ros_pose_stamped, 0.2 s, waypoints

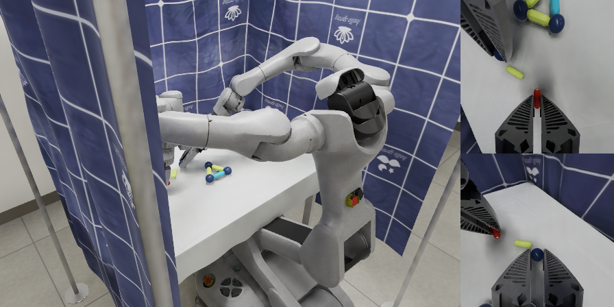R 568 146 34, 33 49 -81, 82 -57 -1, 32. L 503 277 40, 13 7 -99, -97 22 -12, 16. Camera -465 763 889, 63 -53 -56, -65 -76 0
right_pose: {position: {x: 0.5682, y: 0.1460, z: 0.0342}, orientation: {x: -0.842, y: -0.440, z: -0.273, w: 0.150}}
right_gripper: {position: 0.0322}
left_pose: {position: {x: 0.5030, y: 0.2771, z: 0.0400}, orientation: {x: -0.626, y: 0.776, z: -0.014, w: 0.074}}
left_gripper: {position: 0.0159}

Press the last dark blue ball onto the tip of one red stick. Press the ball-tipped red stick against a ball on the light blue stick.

right_pose: {position: {x: 0.5585, y: 0.1514, z: 0.0619}, orientation: {x: -0.840, y: -0.442, z: -0.280, w: 0.145}}
right_gripper: {position: 0.0217}
left_pose: {position: {x: 0.5035, y: 0.2742, z: 0.0616}, orientation: {x: -0.577, y: 0.812, z: -0.037, w: 0.082}}
left_gripper: {position: 0.0008}
